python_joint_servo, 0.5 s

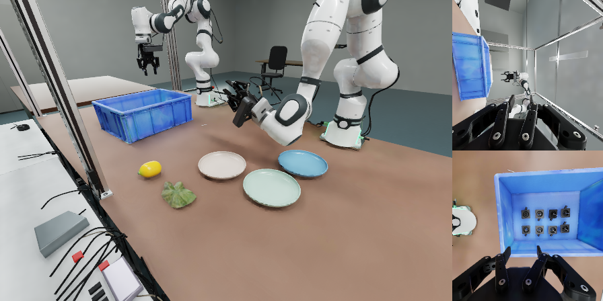R joints 31 -28 -33 -141 -17 115 -85, 411 -568 291, 0 0 -100, 100 7 0, 67. L joints -24 27 9 -133 -115 69 67, 453 133 311, 1 -91 42, -1 42 91, 40. Camera 1082 696 479, -64 -59 -49, -67 74 0
right.servo_j([0.532, -0.486, -0.579, -2.456, -0.290, 2.004, -1.490])
right.gripper.move(0.067)
left.servo_j([-0.416, 0.480, 0.154, -2.313, -2.010, 1.205, 1.164])
left.gripper.move(0.040)

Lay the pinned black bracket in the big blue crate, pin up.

finish()
